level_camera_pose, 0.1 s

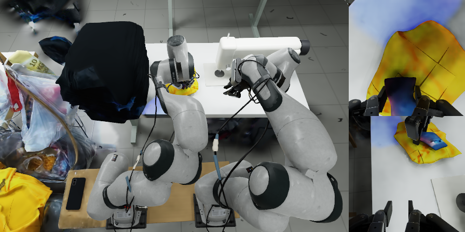R 246 816 592, -47 86 21, 15 -15 98, 30. L 38 890 689, 11 98 14, -78 0 63, 49. Camera 1696, -1 88 48, 100 2 0
R562704398453586521515485598030 L509722422511598514422500563049

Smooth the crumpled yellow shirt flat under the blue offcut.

L509722422511598514422500563053
